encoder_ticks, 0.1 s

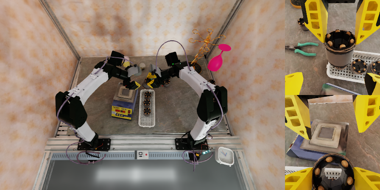R joints 19 103 86 -45 -55 -56, 342 -39 210, -2 86 -51, 100 1 -3, 48. L joints -21 99 87 -43 40 48, 344 30 219, 12 -77 -63, -99 -11 -6, 78. Camera -115 3 852, 49 0 -87, 0 -100 0
2265,3224,3025,1538,1419,1413,48,1808,3176,3036,1554,2508,2595,78

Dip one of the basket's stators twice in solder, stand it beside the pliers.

2266,3223,3025,1536,1420,1415,4,1801,3188,3043,1557,2509,2593,77
